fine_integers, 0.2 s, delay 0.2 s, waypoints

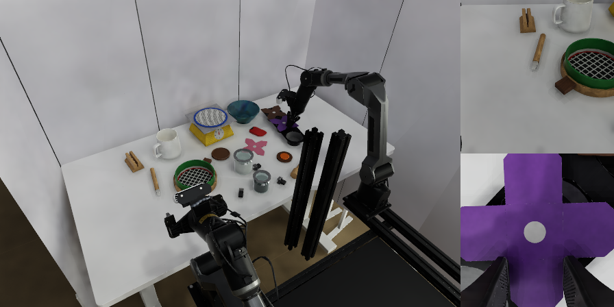R 422 -305 54, 19 15 -97, 58 -81 -1, 34. L 110 308 205, 87 -2 -48, -2 -100 0, 100. Camera -393 497 848, 64 -40 -66, -53 -85 0
42198,-30467,5408,-28961,-9273,-3487,3449,11014,30815,20458,26941,-272,15872,9980

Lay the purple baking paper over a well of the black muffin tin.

42684,-31190,5802,-28954,-9295,-3814,3148,11014,30810,20470,26934,-271,15877,9980
